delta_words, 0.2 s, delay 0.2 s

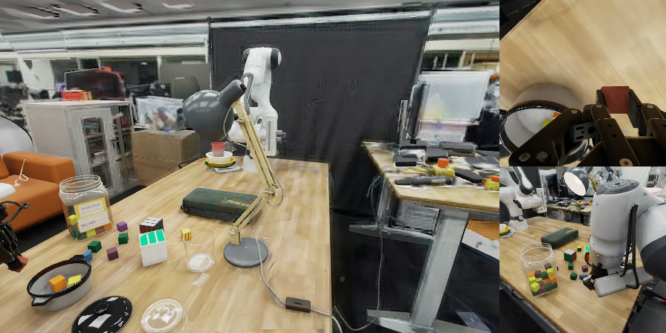R -572 418 506, 21 97 8, -57 5 82, 26. Camera 493, 0 30 95, 100 -2 0

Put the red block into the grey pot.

R right 40 up 23 near 18 tipnear 11 ccw 19 tipleft 8 close 26
